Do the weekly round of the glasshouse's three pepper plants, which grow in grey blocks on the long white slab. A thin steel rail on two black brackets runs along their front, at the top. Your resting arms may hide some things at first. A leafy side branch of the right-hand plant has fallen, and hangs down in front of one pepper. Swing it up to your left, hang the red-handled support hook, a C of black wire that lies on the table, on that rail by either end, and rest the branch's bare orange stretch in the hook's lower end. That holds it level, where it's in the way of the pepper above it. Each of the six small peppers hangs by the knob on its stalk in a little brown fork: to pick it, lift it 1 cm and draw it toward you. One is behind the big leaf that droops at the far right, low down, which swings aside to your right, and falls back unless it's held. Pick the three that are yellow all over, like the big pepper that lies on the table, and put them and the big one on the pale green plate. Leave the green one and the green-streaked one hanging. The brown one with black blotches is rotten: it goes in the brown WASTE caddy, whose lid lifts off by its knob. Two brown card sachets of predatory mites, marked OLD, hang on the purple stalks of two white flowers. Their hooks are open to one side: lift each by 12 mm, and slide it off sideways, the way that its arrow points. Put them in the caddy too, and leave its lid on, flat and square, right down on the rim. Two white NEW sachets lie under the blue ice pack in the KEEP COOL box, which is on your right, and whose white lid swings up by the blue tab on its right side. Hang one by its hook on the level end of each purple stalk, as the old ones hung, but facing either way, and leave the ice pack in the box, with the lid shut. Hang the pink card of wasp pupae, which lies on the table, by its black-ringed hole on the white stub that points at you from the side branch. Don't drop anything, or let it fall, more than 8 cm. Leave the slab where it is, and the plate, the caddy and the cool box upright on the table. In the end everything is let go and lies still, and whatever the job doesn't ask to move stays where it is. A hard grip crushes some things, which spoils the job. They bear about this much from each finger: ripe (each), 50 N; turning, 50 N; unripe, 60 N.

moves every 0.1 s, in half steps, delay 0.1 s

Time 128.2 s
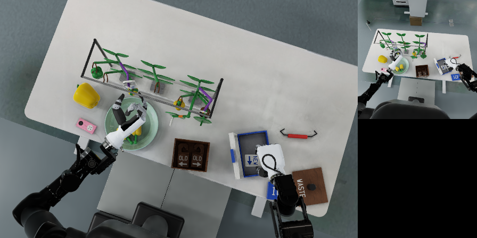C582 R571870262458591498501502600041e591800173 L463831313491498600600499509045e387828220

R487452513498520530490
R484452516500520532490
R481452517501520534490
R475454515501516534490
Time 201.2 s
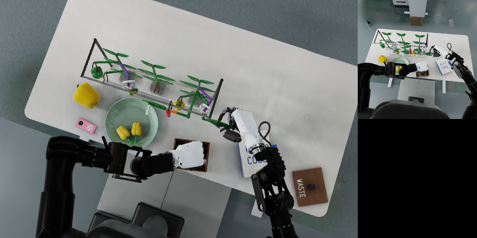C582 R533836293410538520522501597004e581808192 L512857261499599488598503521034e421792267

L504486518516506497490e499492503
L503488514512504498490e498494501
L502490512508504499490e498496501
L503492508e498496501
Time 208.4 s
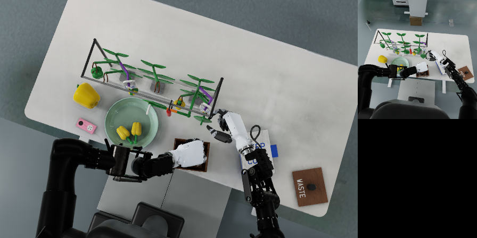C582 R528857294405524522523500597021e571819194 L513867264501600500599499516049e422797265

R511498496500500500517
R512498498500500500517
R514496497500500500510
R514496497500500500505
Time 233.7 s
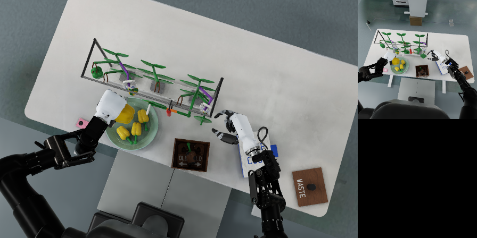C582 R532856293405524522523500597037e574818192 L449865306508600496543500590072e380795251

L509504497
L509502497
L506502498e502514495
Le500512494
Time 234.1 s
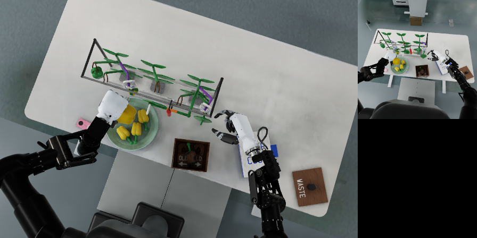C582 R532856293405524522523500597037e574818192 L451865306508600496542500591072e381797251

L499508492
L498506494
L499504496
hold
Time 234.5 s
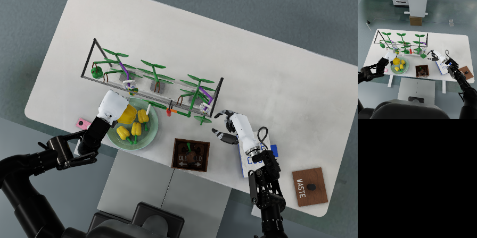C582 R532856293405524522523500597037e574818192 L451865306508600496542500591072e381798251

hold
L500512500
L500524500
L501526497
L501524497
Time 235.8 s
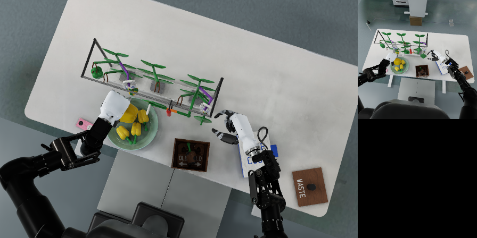C582 R532856293405524522523500597037e574818192 L452872307509600498542498591075e383804249

L492514490
L493514492
L493514492
L493502492
L492490490
L492480494
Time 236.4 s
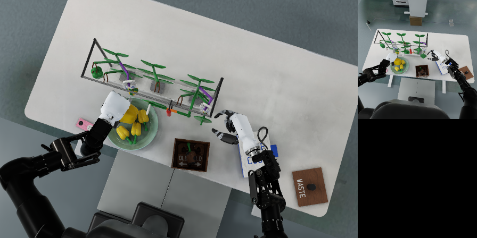C582 R532856293405524522523500597037e574818192 L452872306509600497543499590079e383804249

L497470503500498500512
L499470503500498500512e494502494
L498474501503500501507e495508491
L497496492
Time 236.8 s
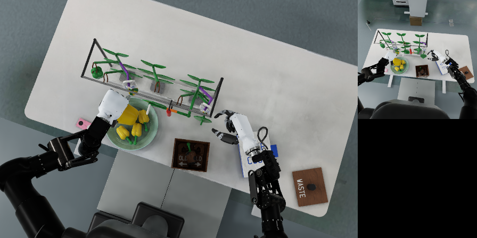C582 R532856293405524522523500597037e574818192 L451865306509600497542499591087e382802248

L498504494
hold
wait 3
R508504497501502496500e503498497
R535516492501502485500e511496488
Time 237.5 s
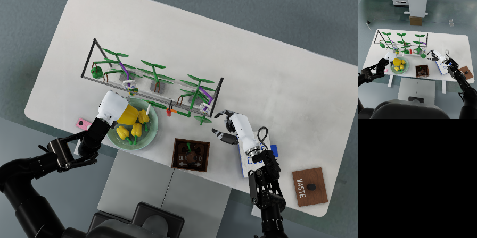C582 R533856293406524523523500597037e574818192 L451865306508600497542499591087e381803248

R574534481503504472500e520492478
R609546471505506460500e531486466
R635552456504506450500e538480455
R655552441503504442500e541472446
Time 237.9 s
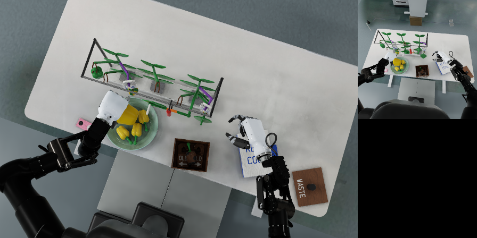C582 R549863289414545526524491597037e578816187 L451865305508600497542499591087e381803248

R668548423501498434500e543466441
R673542407498494431500e542460437
R672532397494490432500e537456435
R662524387489486432500e531454437
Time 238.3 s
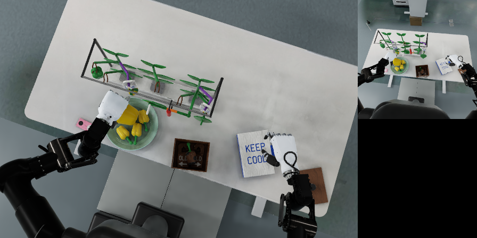C582 R582872273444580524513480597037e586809176 L451865305508600497542499591087e381803248

R651512385487484437500e527450438
R631504383483482444500e521450444
R615498391481484451500e515454452
R591494408482484460500e510460461
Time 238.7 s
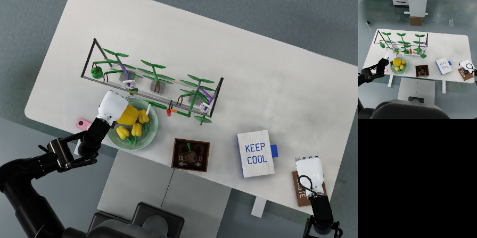C582 R611875251482598510492488599037e591800165 L451865305508600497542499591087e381803248

R566494429486488471500e505470473
R538496455490494484500e503482484
R514500480496498495500e502492493
R501500496
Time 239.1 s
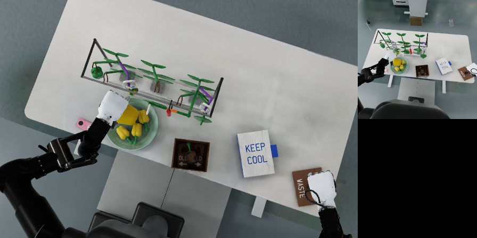C582 R623874238499600501484499599037e593794159 L451865305508600497542499591087e381803248

hold
hold
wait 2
R500514500500500500505
R500530500498500501505
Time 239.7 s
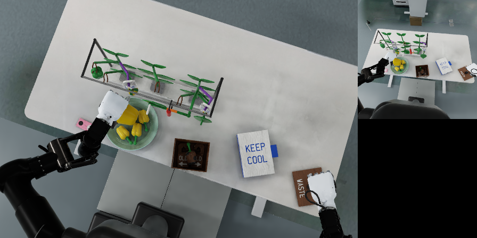C582 R623874238500600501484499599037e593794160 L451865305508600497542499591088e381803248

R497540499498500501506
R496538501500498500505
R498532501e498508520
R496524499e500500517
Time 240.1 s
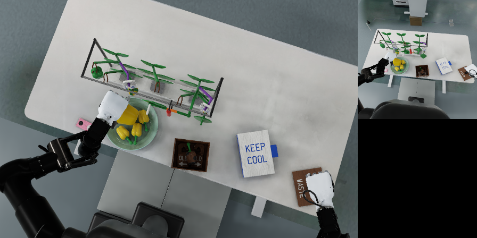C582 R623881237500600500483500599039e592798162 L451865305508600497542499591088e381803248

R501504508
R500504506
R501504502500500500466
R498502501500500500466
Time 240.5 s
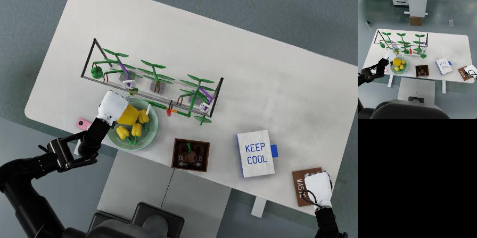C582 R623883238500600501483499599032e592798164 L451865305508600497542499591088e381803248

R498500501500500500488
R500502500500500500490
R502502499500500500490
R498500501500500500490
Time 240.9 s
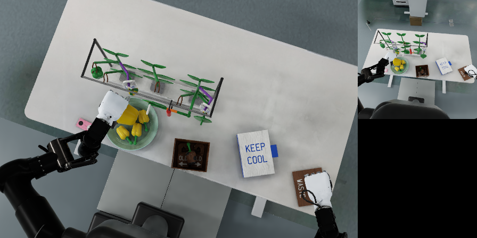C582 R623883238500600501484499599023e592798164 L451865305508600497542499591088e381803248

R498480501
R500458500
R504446501
R504448501
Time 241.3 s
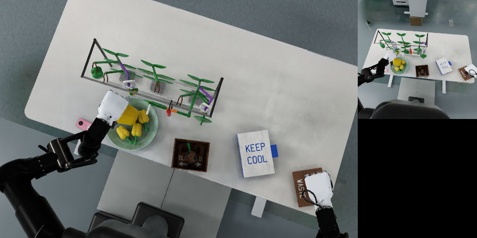C582 R622878238499600500483500599023e593795162 L451865305508600497542499591088e381803248

R504470501
R504488501e503484503
Re502490506
R503490508
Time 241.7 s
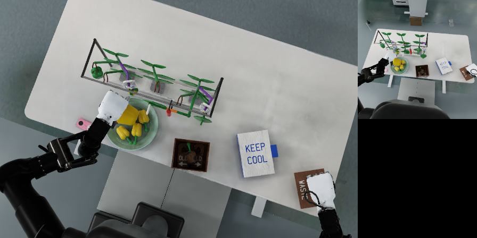C582 R623874237499600500484500599023e593791161 L451865305508600497542499591088e381803248

R502494506
R501498502
hold
hold
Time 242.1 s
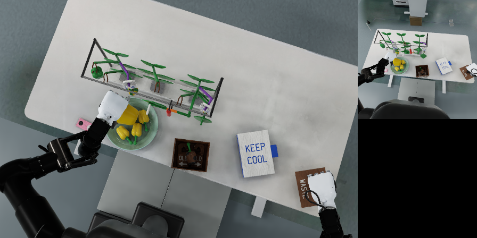C582 R623873238500600501484499599023e593790161 L451865305508600497542499591088e381803248

hold
hold
R473492513499492503490
R447486524498486505490
R436482530500482506490
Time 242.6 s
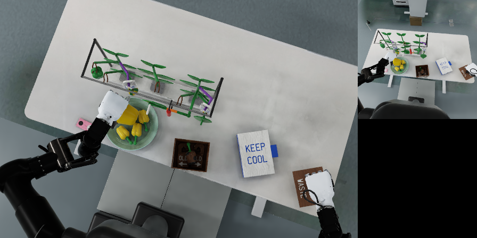C582 R619873239498600500480500598023e594790161 L451865305508600497542499591088e381803248

R458488521499488504490
R457488517499488503490
R441484520499482503490
R433480521498480505490
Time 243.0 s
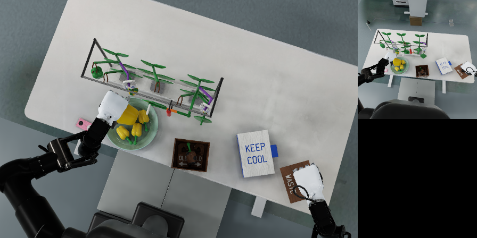C582 R608870244495600499470500595023e594789162 L451865305508600497542499591088e381803248

R458486514499486503490
R456490515501484502490
R438490517499480503490e501488516
R427488521499478504490e501486521
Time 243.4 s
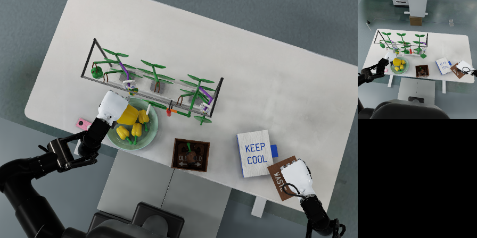C582 R597868247493600497458500591023e594788164 L451865305508600497542499591088e381803248

R455484522503484501490
R453490518503484501490
R438496517503480501490
R427494521503476501490
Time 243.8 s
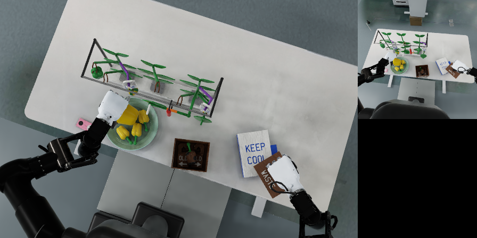C582 R586865250493600497447499585023e594787167 L451865305508600497542499591088e381803248

R450496515501484502490
R450496515501484502490e498492526
R438494517502480499490e498490532
R428482531504478501490
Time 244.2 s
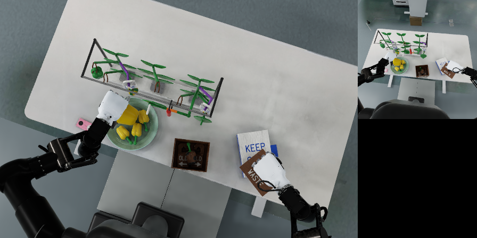C582 R575865253492600496436498577023e594787171 L451865305508600497542499591088e381803248

R452488521503486501490
R450492513503484501490
R439490514502482499490
R426486519502480499490e493488541
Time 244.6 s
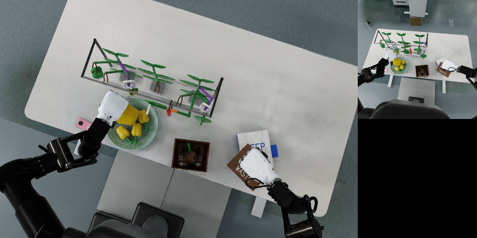C582 R563863257492600497428496569023e593787176 L451865305508600497542499591088e381803248

R450490513502486499490e495482534
R450480519504484499490
R438482517501480497490
R425484515502478499490
